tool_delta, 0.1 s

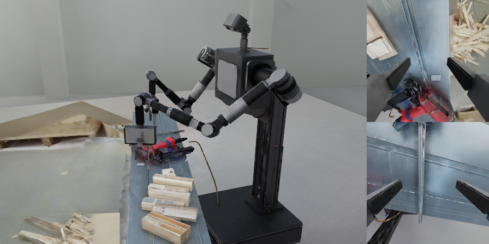R -201 779 2154, -2 100 -2, -35 1 94, 82. L -208 770 1597, 1 100 0, -100 1 7, 56. Camera 872, 0 34 94, 100 0 0

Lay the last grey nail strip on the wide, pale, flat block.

R502499498500500500499 L440515505500500497499
